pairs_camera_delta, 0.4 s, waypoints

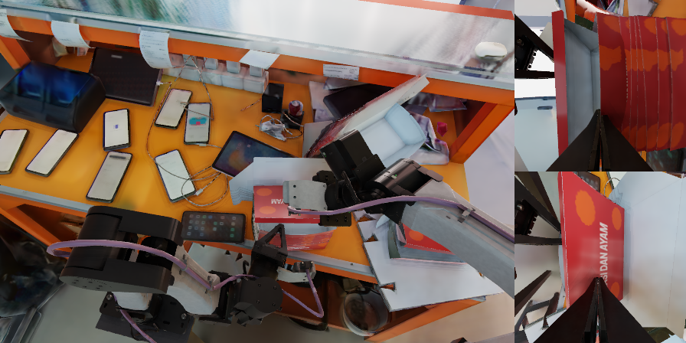R 114 68 685, -36 20 91, 1 -98 22, 0. L 48 127 707, 36 -73 58, -4 61 79, 0. Camera 812, 0 -56 -83

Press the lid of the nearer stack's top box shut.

R: position x=+0 y=+1 z=+1 rotation rx=-0.2 ry=+0.8 rz=-0.2 | L: position x=+1 y=-9 z=+0 rotation rx=-0.1 ry=+1.0 rz=+0.6
